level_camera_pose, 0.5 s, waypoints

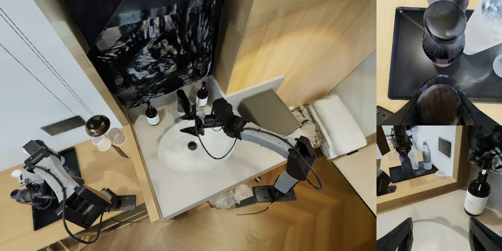R -21 713 381, -97 22 0, 0 1 100, 60. L -584 819 158, -44 87 -24, -49 -1 87, 35. Camera 889, 0 89 46, 100 0 0
R495678345403522500500501600060 L354705289456587476451499587035

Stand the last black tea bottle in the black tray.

L356702289446579470449498586000
